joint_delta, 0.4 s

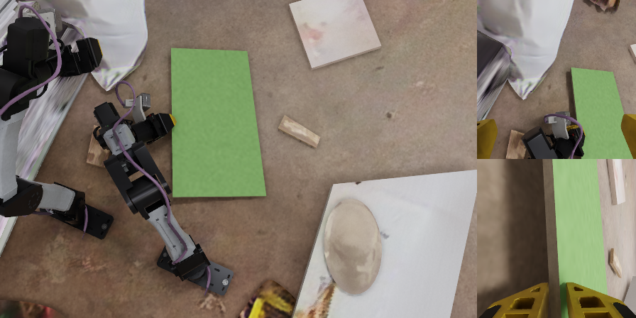R joints 55 121 73 -34 60 10, 337 54 46, 75 -44 -49, 24 -52 82, 13. L joints 3 80 121 -85 -6 -26, 286 210 415, 71 13 -70, 41 -88 25, 94. Camera -55 -325 1353, 27 12 -96, 41 -91 0

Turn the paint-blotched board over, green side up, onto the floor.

R498513498470469532487 L500500500500500500501
